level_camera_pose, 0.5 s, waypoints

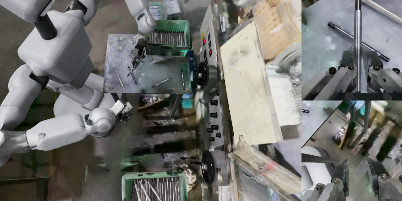R -120 966 294, 27 89 37, 72 7 -69, 28. L -109 1033 624, -30 86 -41, -81 0 58, 12. Camera 1113, 0 94 35, 100 0 0
R470741323527589537572507431028 L473758406470586459419500558012

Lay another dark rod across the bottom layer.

R480735291545588516517509402028 L464755408455586476453500588000
